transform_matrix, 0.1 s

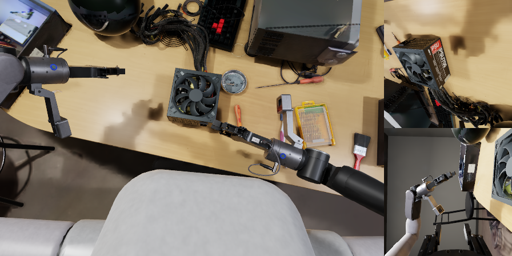R 249 -34 207, 33 95 0, 1 0 -100, 38. L 385 243 206, 34 -61 -71, 28 79 -54, 27. Camera 120 25 834, 19 1 -98, 5 -100 0
right matrix: 0.945 0.006 0.326 0.249 -0.326 -0.003 0.945 -0.034 0.007 -1.000 0.000 0.207; gripper: 0.038
left matrix: -0.895 0.283 0.345 0.385 0.016 0.792 -0.610 0.243 -0.446 -0.541 -0.713 0.206; gripper: 0.027

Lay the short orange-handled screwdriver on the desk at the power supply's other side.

right matrix: 0.946 0.007 0.325 0.250 -0.325 -0.004 0.946 -0.034 0.008 -1.000 -0.001 0.207
left matrix: -0.815 0.338 0.470 0.391 -0.036 0.781 -0.624 0.292 -0.578 -0.525 -0.624 0.236; gripper: 0.033
